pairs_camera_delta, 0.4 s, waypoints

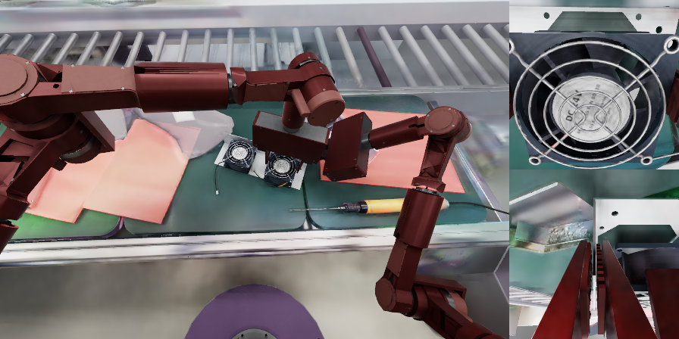R 155 -34 624, -61 18 77, -33 83 -45, 2. L 78 -17 608, 0 47 88, 95 28 -15, 80. Base. Head 0 62. Camera 584, 0 -48 -88

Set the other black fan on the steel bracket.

R: position x=+0 y=+0 z=+0 grip=-2 | L: position x=+1 y=-3 z=+8 rotation rx=+0.0 ry=-0.1 rz=+0.1 grip=-12 | base forward=+0 left=+0 turn_left=+0.0 | head pan=+0.0 tilt=-0.1
